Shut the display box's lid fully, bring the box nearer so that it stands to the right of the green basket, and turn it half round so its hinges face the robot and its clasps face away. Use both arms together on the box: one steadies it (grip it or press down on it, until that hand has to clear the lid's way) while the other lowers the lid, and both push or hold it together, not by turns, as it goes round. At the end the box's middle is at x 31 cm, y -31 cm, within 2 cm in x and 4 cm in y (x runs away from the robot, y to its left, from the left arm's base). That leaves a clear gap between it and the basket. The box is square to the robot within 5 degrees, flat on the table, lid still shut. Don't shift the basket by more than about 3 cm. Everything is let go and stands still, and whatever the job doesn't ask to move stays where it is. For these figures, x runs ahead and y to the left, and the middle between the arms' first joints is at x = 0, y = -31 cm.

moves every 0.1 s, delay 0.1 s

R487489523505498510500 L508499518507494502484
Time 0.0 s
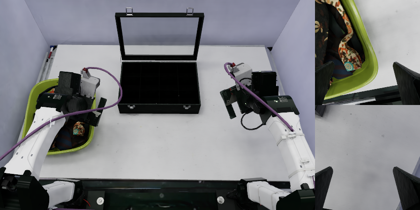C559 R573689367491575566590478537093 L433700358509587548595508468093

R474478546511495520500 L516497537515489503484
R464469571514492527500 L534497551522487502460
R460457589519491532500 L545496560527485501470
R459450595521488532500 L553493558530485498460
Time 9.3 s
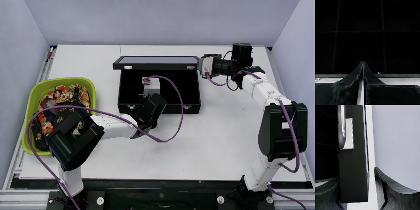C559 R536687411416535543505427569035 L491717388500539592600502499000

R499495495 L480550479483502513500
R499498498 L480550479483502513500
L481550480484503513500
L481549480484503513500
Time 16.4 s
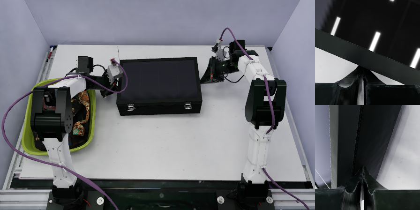C559 R544718412430566526571568518000 L455727404574558534538506408000

R438461466478489527500 L576418457540537482500
R439465464474490528500 L576416461545538483500
R438466463472490528500 L575414466548538484500
R437467461471491528500 L571413470550538485500
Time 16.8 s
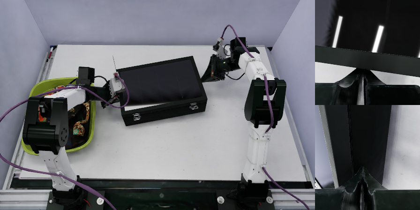C559 R545717413430567524570570513000 L459726390574559532527517405000

R434466457470491528500 L567412477552536486500
R433464454469491528500 L565411484555536487500
R432463453468492528500 L563408491558535488500
R431463451467492528500 L561406496560534488500
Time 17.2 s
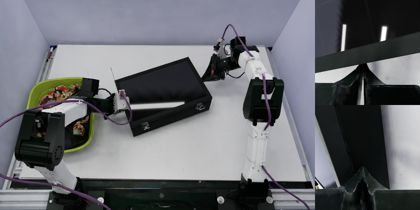C559 R545718415429567522570572505000 L464725375575561527509531405000

R429464448465492528500 L558405500562532490500
R428464445463492527500 L556403503562530491500
R425466443461492527500 L554404504561526492500
R423466441460492527500 L551406505560523493500
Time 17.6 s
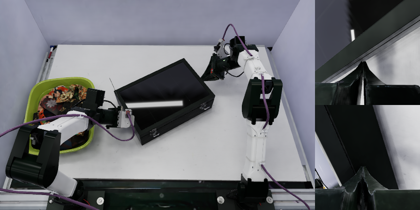C559 R544718415429567520568573497000 L469724364573563524490545412000

R421467438461491526500 L549410505554518492500
R421467437463490525500 L548411508550513490500
R423466435464489524500 L547413513546508488500
R424466435465488524500 L546414516544505486500
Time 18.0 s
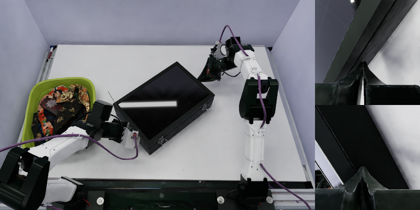C559 R540719414428568517567574491000 L473723352569568523476552418000

R426467433465487523500 L546414518542503484500
R427468431464486523500 L546415520540502482500
R429468429465485522500 L546415523538499481500
R432468427465485522500 L545416526537497480500
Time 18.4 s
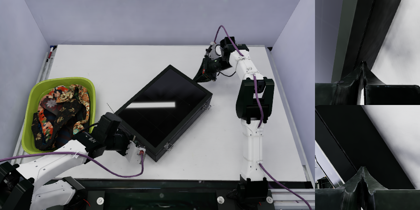C559 R535720413427568513567574492000 L477722341565572525467556424000

R433467427465485521500 L544416529536495479500
R434466426465484521500 L545417529535494479500
R433467426465484520500 L547417527534495478500
R434469425464484520500 L549418526533495477500
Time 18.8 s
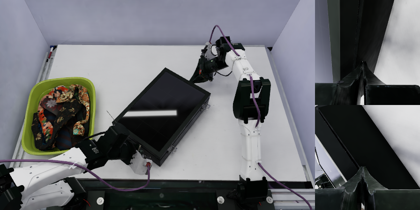C559 R532719412427568510567574494000 L479722336560575529463558427000

R437473427465485518500 L551416527532498474500
R440476429466486517500 L553415528530499471500
R500500500500500500500 L500500500500500500500
R500500500500500500500 L500500500500500500500
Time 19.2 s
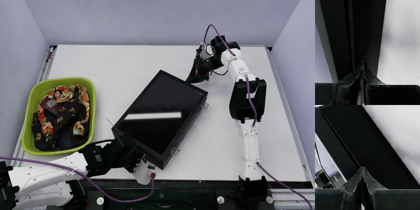C559 R528719411426567506567574498000 L482722331557577530458558430000

R498500498 L499499502
R498500495 L500499502
R498500495 L499499503
R498500495 L499499503
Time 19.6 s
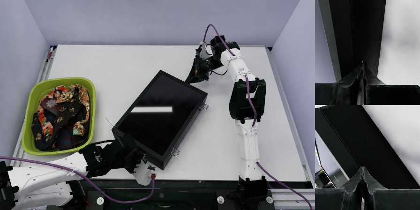C559 R528719411426567507567574498000 L482722330557577529458558430000

R498500495 L499499503
R501499492494499500500 L493500498500499502500
R504497488491499500500 L486501494498497504500
R506498489489499500500 L483496490498497504500
R508504489487499499500 L481494487498497505500
R509524480479500498500 L484490489498498505500
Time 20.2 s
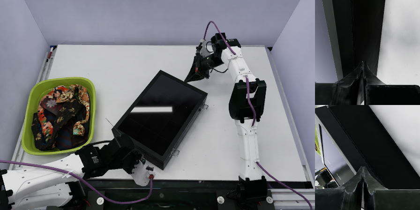C559 R527714411425566505566575498000 L480720328558576529458558431000

R512542470472500497500 L487487492499498505500
R514545463469500496500 L490482497499497504500
R514544458467499495500 L494476499500497502500
R510528466476499496500 L499475502502497500500
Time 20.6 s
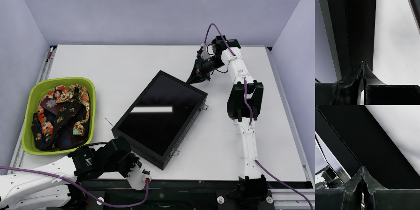C559 R530720409425566498566574488000 L478717325557578527456557430000

R506514475485498496500 L502478503502497498500
R505514475486497495500 L501485504502497499500
R505514475486497495500 L500490505502497500500
R505514475486497495500 L499491505501497500500
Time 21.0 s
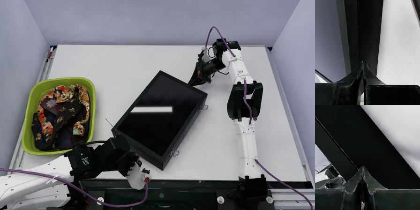C559 R530721408424565496565574484000 L479713325558576528457558431000

R505514475486497495500 L499491505501497500500
R505514475486498495500 L499491505501497500500
R505514475486498495500 L500491504502497500500
R505514475486498495500 L500492504502497500500
R505514475486497494500 L499497503
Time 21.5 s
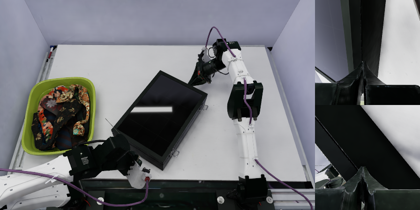C559 R530721408424565496564575484000 L479711326558576530458559431000

R505514475486497494500 L498500501
R505514475486497494500
R505514476486498494500
R504514476486498494500
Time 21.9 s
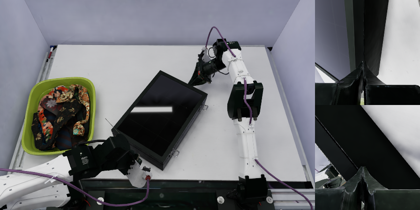C559 R530721408424565496565575485000 L478710326557576531459559431000

R504514476486498494500
R504514476486498494500
R515511488496500486500 L495499496491494501500
R525508500505501478500 L489499492482488502500
R533492505512505472500 L489491496476482501500
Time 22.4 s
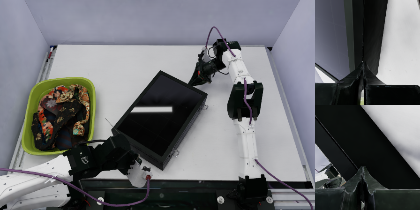C559 R531721408425567496566573484000 L478710326556577530460557428000

R536472512520507472500 L489487500474478499500
R533452510524510477500 L491485507475476497500
R529440510526511482500 L493485511476475495500
R523446502522513487500 L495487517477475494500
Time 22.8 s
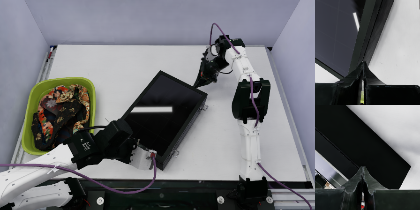C559 R538714405442581507581558489000 L476703330551582528483541410000

R519458497517513490500 L497487521479475492500
R515473487511514493500 L498488527480476491500
R512479481508514494500 L499488531482476489500
R510482474507514495500 L499489538483476487500
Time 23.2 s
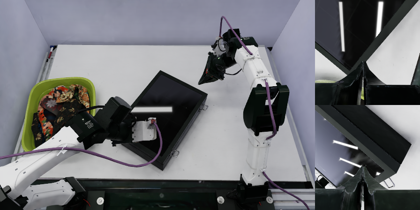C559 R541703397448583520583555487000 L474697341548583529512526404000

R509481472508514496500 L499490543484476486500
R509485469507514496500 L498493547484476485500
R509490468507514496500 L497494551485477484500
R509499468506515495500 L496498554486477482500
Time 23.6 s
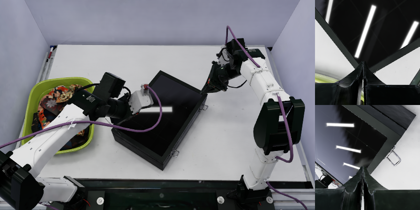C559 R541699384451584524582554482000 L472695355548582531538513408000

R509506467506515495500 L495499556487478480500
R509512471507516495500 L496504557487478479500
R509516475508516495500 L496507557487479478500
R507521484511516495500 L499514553486481477500
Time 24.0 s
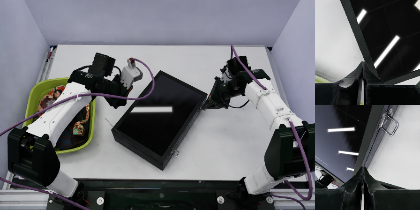C559 R541701367455585528582552474000 L468698373550580533561494421000

R506525490513517495500 L500519549485482476500
R502530499515517496500 L504525540483484475500
R499532506517517497500 L508528534482486475500
R495531515518515498500 L513532523481488475500
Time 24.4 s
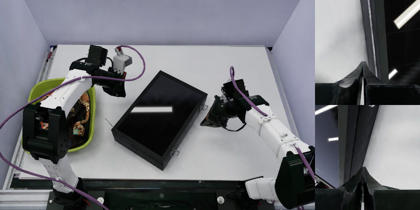C559 R539713354460584536580551470000 L465709389558576531575466442000

R492529521519514500500 L517535516480489475500
R490526523518512501500 L520538506479491477500
R489523521517511502500 L521540499478492478500
R489515522514509501500 L518532493485495485500
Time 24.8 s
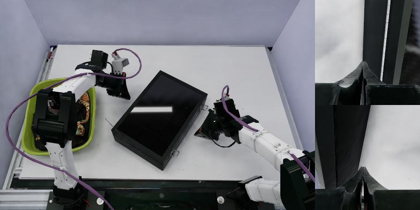C559 R536724352462582543580553470000 L469721392566571524573446459000

R489510523510507500500 L514524488491497491500
R492506524507507499500 L512511485496500495500
R495504522504506498500 L513504485499501496500
R495499523505506499500 L514500484499503496500
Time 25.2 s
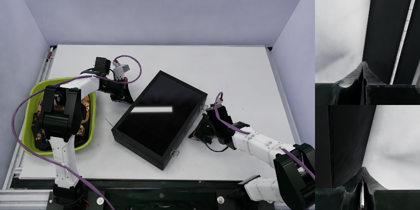C559 R530730351461581545579554472000 L472729391569570520572437470000

R493493526507505500500 L514498481498504496500
R491485529510504503500 L512494480497505494500
R489478531513504506500 L511492478495505492500
R492480530512505505500 L509492479496505493500
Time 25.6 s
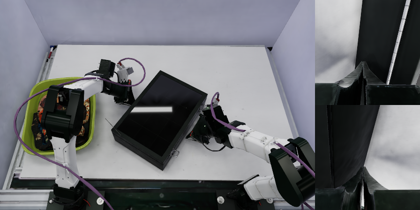C559 R528730353460580545579555472000 L476730389570570518571437470000

R494482527510505504500 L509493480496505493500
R497484524509505502500 L509493480496505493500
R498486523508505502500 L509493480496505493500
R498486523508505502500 L509493480497505493500
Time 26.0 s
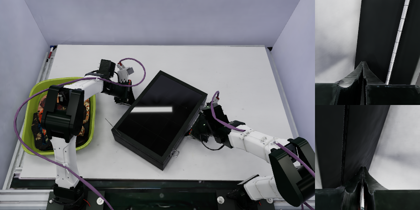C559 R527729354459579546578556473000 L476730389570570518571437470000

R498486523508505502500 L509493480496505493500
R498486522508504502500 L509493480496505494500
R498486521508504502500 L509493481495505494500
R498486521508504502500 L509493481494505494500
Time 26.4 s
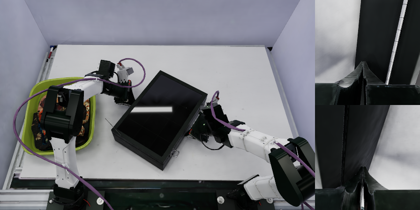C559 R527729354459579546578556473000 L476730389570569519571437469000

R498486521508504502500 L508493481494505494500
R498486521508504502500 L509493481494505494500
R497487520509503503500 L509493481494505494500
R497487520509503503500 L508493481494505494500
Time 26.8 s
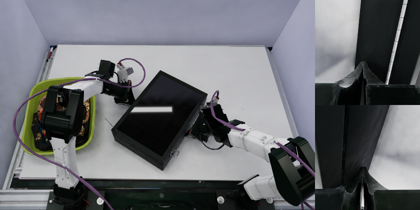C559 R527729354460579546578556472000 L476730389570569519571437469000

R497487520509503503500 L509493481495505494500
R473450530519504515500 L527483463484509485500
R450413539530505527500 L545472445474513477500
R447396545535502530500 L548462442474515474500
R444379550541497533500 L551451439475516472500
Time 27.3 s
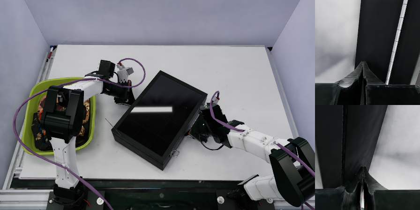C559 R527729354465580549579553469000 L476730389570569519571437469000

R446383548540488533500 L548453443478516473500
R447387546541483532500 L546455447482516474500
R449388546542477532500 L544454446484516474500
R450389545544472533500 L543454446487516474500
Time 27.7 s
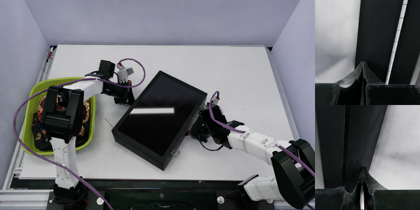C559 R528728354464579549580554472000 L476729388570569518571436469000

R452396543542470533500 L541453446488516474500
R454403541541468532500 L540453448490515474500
R453411537537466531500 L540453451492515474500
R453419532533465529500 L539453453493515474500
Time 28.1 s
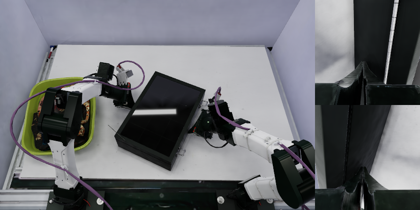C559 R531726357454576546580558485000 L475729383571569517570436469000

R454425529530464528500 L538453456494515474500
R454427526528462529500 L538453459496515475500
R454431523524461529500 L538453462498514475500
R455436518520461529500 L538452464500513475500
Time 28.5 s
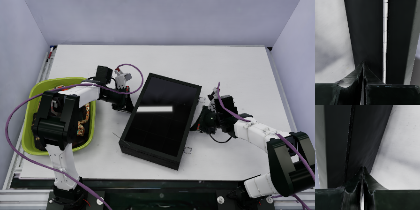C559 R533727360447574541580560497000 L474728379571568517570435469000

R454439513516461530500 L538452467502510475500
R453442508512462530500 L539451471504509476500
R451444503509463531500 L540450475505507476500
R450446498505465531500 L541449481507506477500
